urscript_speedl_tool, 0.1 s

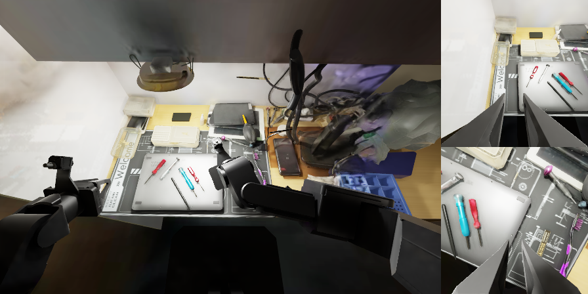R 12 522 200, -16 92 34, 91 1 42, 22. L -310 422 135, 1 70 72, 100 0 -1, 30. Base. Camera 594, 0 87 50, 100 -1 0

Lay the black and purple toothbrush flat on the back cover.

speedl(in_tool([-0.060, 0.133, -0.024, -0.06, 0.02, 0.35]), a=5) # right
rq_move(198) # right
speedl(in_tool([0.000, 0.000, 0.000, 0.00, 0.00, 0.00]), a=5) # left
rq_move(180) # left
set_base([0.000, 0.000, 0.00])
